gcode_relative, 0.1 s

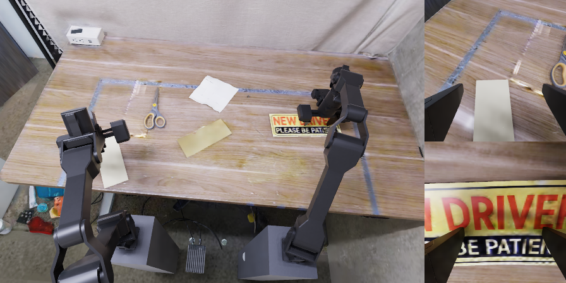R 456 -377 15, 2 1 -100, 7 -100 -1, 84. L 280 366 144, 67 30 -68, 40 -92 0, 85. Camera -103 3 838, 48 1 -88, 7 -100 2

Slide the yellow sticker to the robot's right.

T1 G91 G1 X0.9 Y-1.6 Z0.6 A0.0 B0.1 C-0.3 S86.0
T2 G91 G1 X0.0 Y0.0 Z0.0 A0.0 B0.0 C0.0 S85.3
